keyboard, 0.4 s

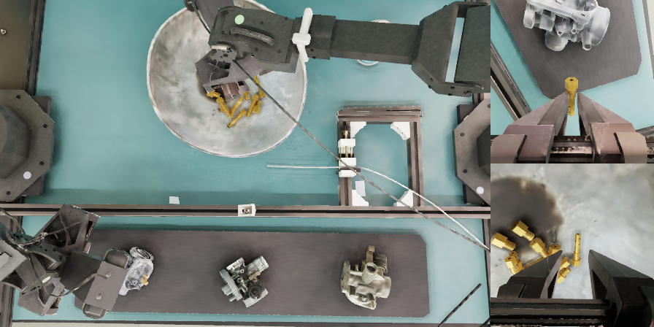R 8 743 295, 15 99 9, 93 -17 33, 27. L -265 715 -27, 7 100 -4, -36 -2 -93, 7. Camera 793, 0 98 18, 100 0 0

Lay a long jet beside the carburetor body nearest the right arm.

R> f4 x1 L> a1 f5 s1 x7
